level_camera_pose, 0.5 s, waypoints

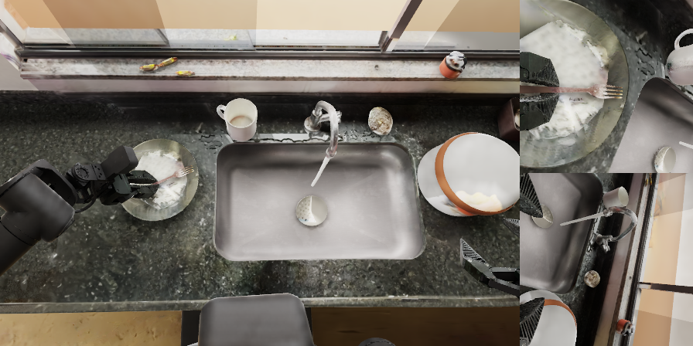R 439 706 122, -33 59 74, 92 1 40, 95. L -247 962 269, 48 84 25, 46 1 -89, 8. Camera 1118, 3 95 30, 100 -3 0
R610677280467559574592501540095 L438740317548584525546501411008

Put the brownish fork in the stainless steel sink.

L442733317548584525547500412000
